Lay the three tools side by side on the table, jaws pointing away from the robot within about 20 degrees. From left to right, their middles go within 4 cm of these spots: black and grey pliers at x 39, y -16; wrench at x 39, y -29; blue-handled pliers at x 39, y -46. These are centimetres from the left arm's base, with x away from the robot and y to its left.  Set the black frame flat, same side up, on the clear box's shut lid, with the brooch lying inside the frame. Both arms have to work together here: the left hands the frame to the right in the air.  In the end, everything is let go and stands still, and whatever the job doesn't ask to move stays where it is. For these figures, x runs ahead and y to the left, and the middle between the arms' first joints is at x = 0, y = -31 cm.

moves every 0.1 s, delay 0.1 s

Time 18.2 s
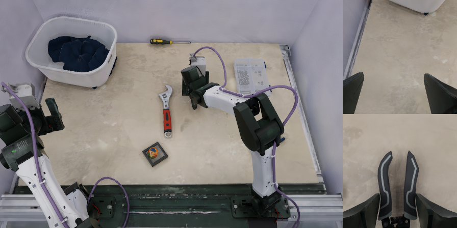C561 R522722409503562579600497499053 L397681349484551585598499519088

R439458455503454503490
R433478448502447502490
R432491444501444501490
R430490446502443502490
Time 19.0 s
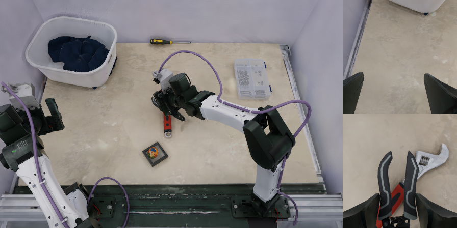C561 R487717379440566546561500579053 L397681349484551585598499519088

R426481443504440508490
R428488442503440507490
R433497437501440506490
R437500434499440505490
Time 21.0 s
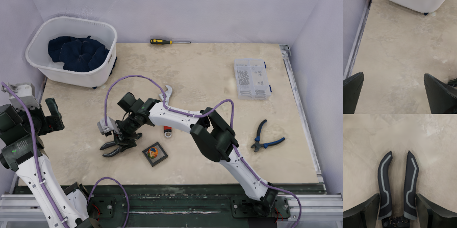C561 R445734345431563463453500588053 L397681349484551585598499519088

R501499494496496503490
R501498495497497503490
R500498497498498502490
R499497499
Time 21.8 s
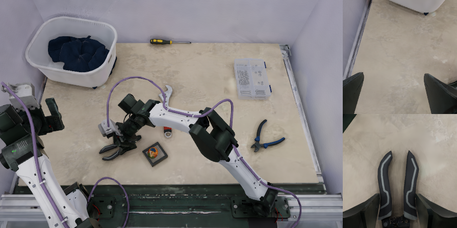C561 R445734343431559458449501586053 L397681349484551585598499519088

R500498502
R500499502
R500498502
R500499502
R500499501
R500498501500501500536
R500498501500501500536
R500498501500501500533
hold
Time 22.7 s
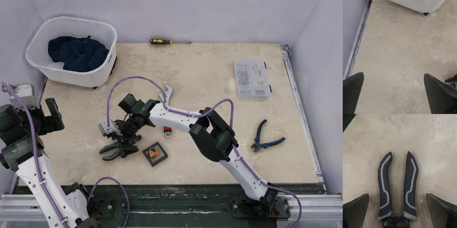C561 R445734343431559458449501586087 L397681349484551585598499519088

R501488501 L509506499498505500500
R502478502 L517511499496511500500
R505456503 L537524498492524500500
R508434504 L555534497488535499500
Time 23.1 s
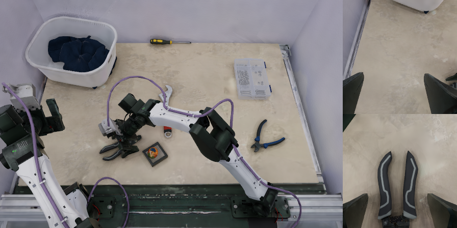C561 R445731344431559458449502586087 L400684349491553584599501511088

R527428509500506501500 L574545495484546500500
R547431512500510502500 L582550493481552501500
R572452514498517502500 L583553490481554504500
R583474518497521502500 L581553488481554507500
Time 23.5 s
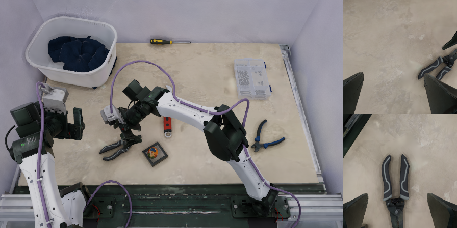C561 R456712348426558465456499590087 L420696350524565572595500468088

R584490521497524502500 L576551486484552509500
R579494524498525504500 L570548487486550511500
R576492525500525506500 L552544490491539511500
R576490525501525506500 L537540495495530510500
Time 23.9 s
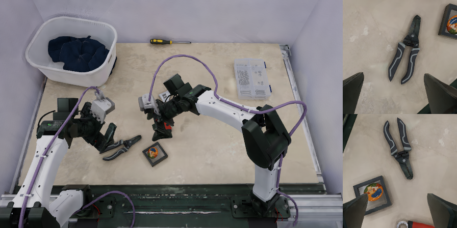C561 R488711355418556486485503599087 L446715346549580535562495422088

R576489525502524506500 L519530498500517507500
R576490524502523506500 L508523501502509504500
R576494521501522505500 L502513502503505502500
R575496519500522505500 L502506501502504501500
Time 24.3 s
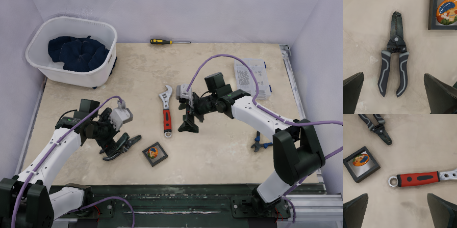C561 R511707364415551508509500600087 L448722346549582530556497417088

R565498515500518504500 L502501500501503501500
R555499511500515504500 L502501498
R538501505500509503500 L501501497
R526503500500506502500 L501501496
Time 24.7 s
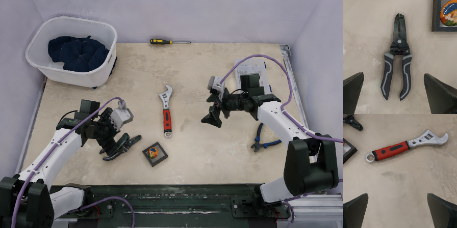C561 R533705371416547528532500595087 L449722347549581532555499416088

R512504496 L502501496
R504505494 L501501496
R500505494 L501501496
R500505494 L499501497
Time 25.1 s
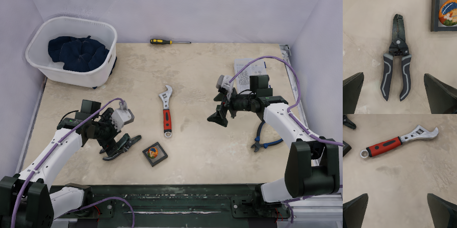C561 R535705371416546529533500594087 L449722346549581531553499415088

R500505495 L499500497
R500505495
R500504496
R500502497
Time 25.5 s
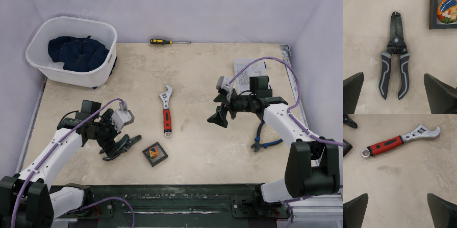C561 R535706370416547528532501595087 L449722346549582529553498415088

hold
L500499502
L500498502
L500499502
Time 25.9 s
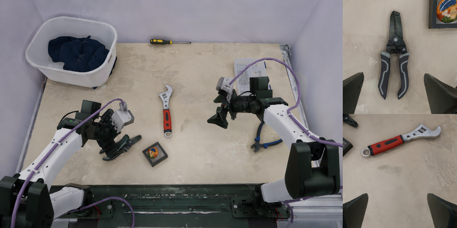C561 R535706370416547528532500595087 L449723346549582529553498415088

L500499502
L501498502
L501506503
L502513504501501500500
L502521504
L502528502
L502529501
L502527503
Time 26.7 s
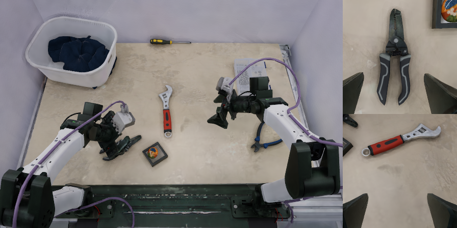C561 R535706370416547528532500595087 L449730345549583528553497415088

L502522505503501499500
L502519505503501499500
L502512504503501499500
L502507503
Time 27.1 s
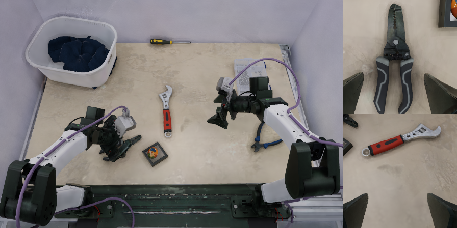C561 R535706370416547528532500595087 L449735346549583528553497415088

L502504502
L502503500
L501504498
L501504498
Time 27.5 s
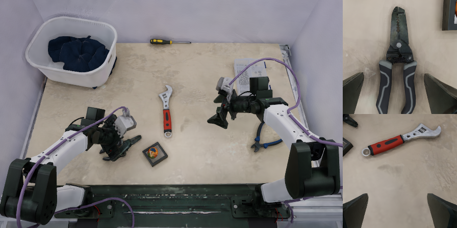C561 R535706369416547528532500595087 L449735347549582530553499415088

L501502498
hold
hold
hold
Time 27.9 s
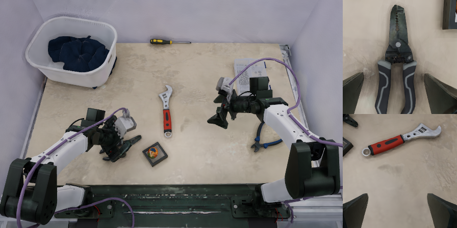C561 R535706369416547528532500595087 L449736347549582530553499415088

hold
L501500499499500500460
L501500499500500500460
L501500499500500500460
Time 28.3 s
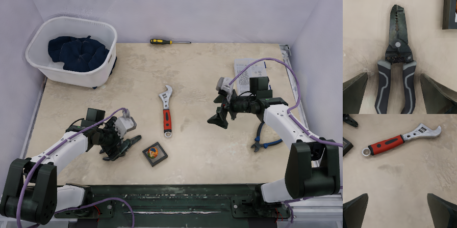C561 R535706369416547528532500595087 L449736347550582529552499415053

L500500500499500500460
L500500500499500500460
L500500500500500500460
hold
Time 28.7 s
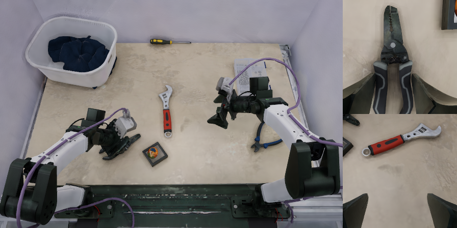C561 R535706369416547528532500595087 L449736347550582529552499415053

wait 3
L500490500
L500481500
L501460501500499500490
L501440505501498500490
L508440529503484499490
L511454546502469500490
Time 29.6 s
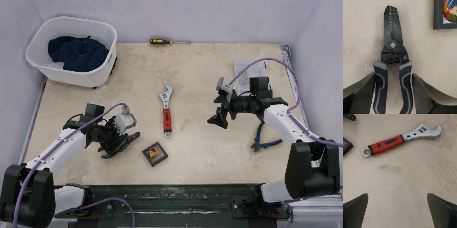C561 R535706369416547528532500595087 L451723349550581531553500415053

L514480557498456500490
L513494567498447500490
L512494579502442500490
L512487588508440500490
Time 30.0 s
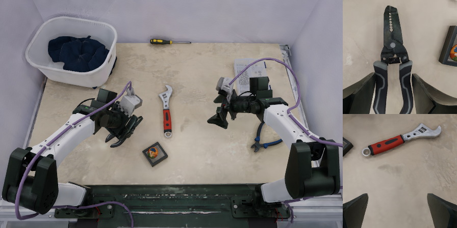C561 R535706369416547528532500595087 L456724361533587537579496439053

L512490587511443499490
L510497581512446499490
L503511557511460499490
L498521538510472499490
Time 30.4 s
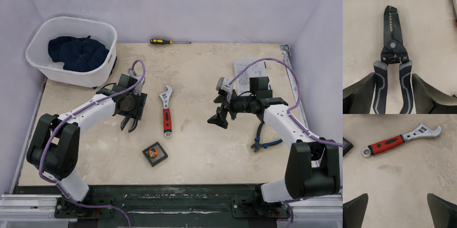C561 R535706369416547528532500595087 L461729381511587549598500479053

L495517524510483499490
L495512519510489499490
L496503516508492499490
L497497515508493499490
